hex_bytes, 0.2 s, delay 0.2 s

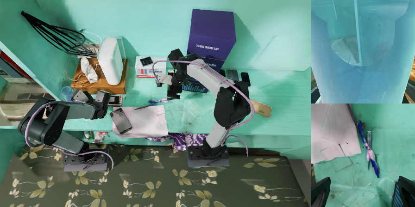R 82 719 458, -29 96 3, 8 -1 100, 90. L -418 739 410, -91 10 40, 40 2 91, 72. Camera 875, 1 88 47, 100 -1 0

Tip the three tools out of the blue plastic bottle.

83884084182580177D0007EF802802800800800551
